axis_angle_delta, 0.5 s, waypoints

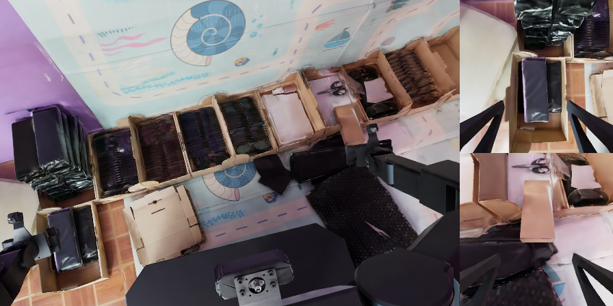R 410 -513 128, 64 -13 -76, -10 -99 8, 99. L 340 526 208, 50 2 -87, 5 -100 0, 86. Camera 96 30 1182, 35 -9 -93, -24 -97 0

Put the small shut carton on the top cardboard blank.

right position: 0.0 0.0 0.0; rotation: -0.17 -0.69 0.70 0.1; gripper: 10.0
left position: -0.2 0.3 1.3; rotation: -0.45 -0.66 -0.60 0.5; gripper: 8.6
